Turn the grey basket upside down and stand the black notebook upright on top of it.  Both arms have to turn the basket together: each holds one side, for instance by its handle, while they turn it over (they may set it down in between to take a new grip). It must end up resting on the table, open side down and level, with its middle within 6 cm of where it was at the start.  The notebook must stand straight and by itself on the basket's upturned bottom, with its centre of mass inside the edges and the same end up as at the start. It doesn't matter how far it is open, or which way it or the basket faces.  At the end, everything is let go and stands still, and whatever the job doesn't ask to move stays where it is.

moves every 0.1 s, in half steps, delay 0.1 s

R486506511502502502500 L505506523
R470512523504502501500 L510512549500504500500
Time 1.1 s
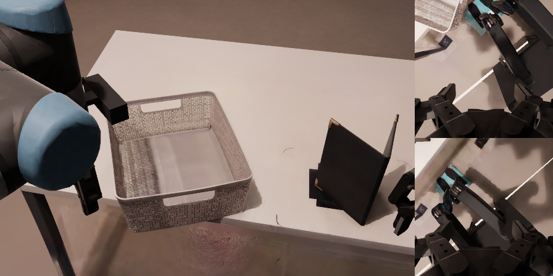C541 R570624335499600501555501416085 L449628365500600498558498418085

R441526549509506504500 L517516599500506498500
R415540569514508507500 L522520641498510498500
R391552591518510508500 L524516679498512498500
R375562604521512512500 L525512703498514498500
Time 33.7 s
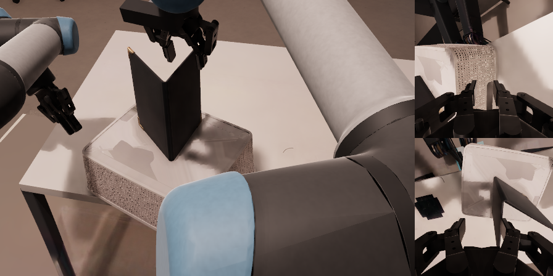C541 R488605426510597522409500541051 L418671455554576465435564541025

R503486495
R503488497
R502492500
hold
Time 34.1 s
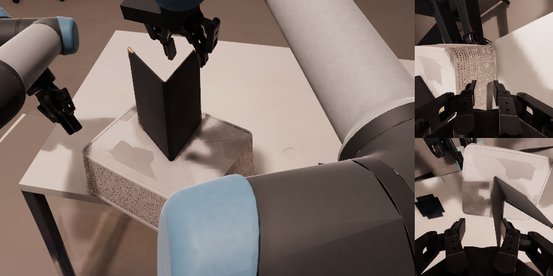C541 R488604425510597523409500541051 L418671455554576465435564541025

hold
hold
hold
hold
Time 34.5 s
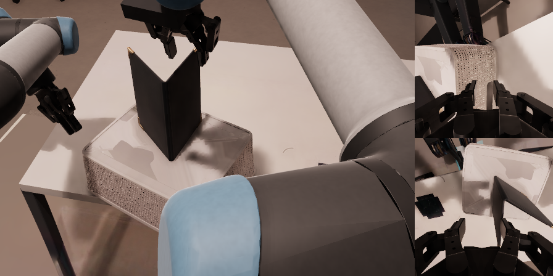C541 R488603425510597524409499541051 L418671455554576465435564541025

hold
R498504500
R498506500
R498506500
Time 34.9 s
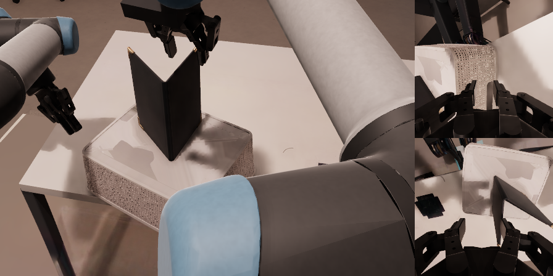C541 R488603425510597524409499541051 L418671455554576465435564541025

R500506500
R500506500
R500506500
R500504500
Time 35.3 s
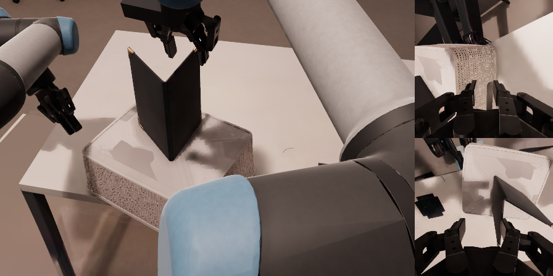C541 R488603425510597524409499541051 L418671455554576465435564541025

R500504500
done
